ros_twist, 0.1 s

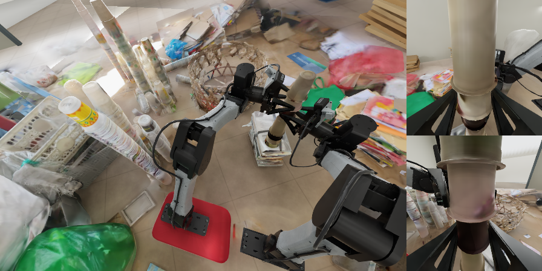R 446 -143 471, 50 87 0, 87 -50 -1, 51. L 452 -129 523, -10 -99 -1, -99 10 4, 58. Camera 42 0 948, 44 26 -86, 29 -95 -14

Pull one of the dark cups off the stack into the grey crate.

right_twist: {linear: {x: -0.004, y: 0.001, z: 0.000}, angular: {x: 0.00, y: 0.00, z: 0.00}}
right_gripper: {position: 0.049}
left_twist: {linear: {x: 0.003, y: 0.000, z: 0.137}, angular: {x: -0.05, y: -0.04, z: 0.00}}
left_gripper: {position: 0.055}
